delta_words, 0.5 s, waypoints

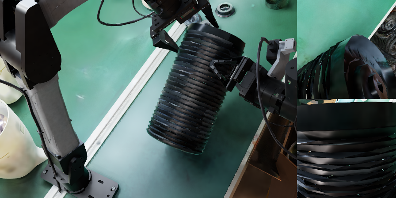R 44 550 458, -67 13 73, 44 86 25, 98. L -13 526 557, 47 88 -11, 88 -45 14, 98. Camera 706, -18 78 59, 98 22 0

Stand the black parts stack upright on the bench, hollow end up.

R left 41 up 58 near 52 tipaway 20 ccw 5 tipright 13 L left 5 up 65 near 80 tipnear 1 cw 10 tipright 14 close 1
